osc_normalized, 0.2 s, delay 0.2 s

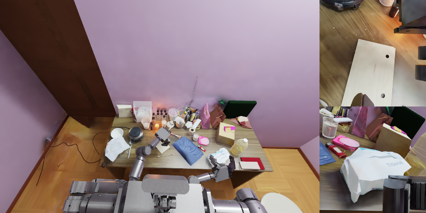R 360 -427 144, 92 1 -38, 11 95 29, 124, tips -60 -28 152, -103 -169 146, -78 -190 142, -6 -90 64. L 539 12 101, -13 17 -98, 98 -11 -15, 79, tips -59 69 138, -75 157 130, -54 185 130, -11 105 33. Camera -74 9 1208, 68 3 -74, 5 -100 -1

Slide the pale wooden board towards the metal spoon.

[0.000, 0.000, 0.000, 0.000, 0.000, 0.000, -1.00, 0.000, 0.000, 0.000, 0.000, 0.000, 0.000, 0.000, 0.000, 0.000, 0.000, 0.000, 0.000, -0.008, -0.006, -0.077, 0.013, -0.005, -0.003, -0.25, 0.000, 0.000, 0.000, 0.000, 0.000, 0.000, 0.000, 0.000, 0.000, 0.000, 0.000, 0.000]
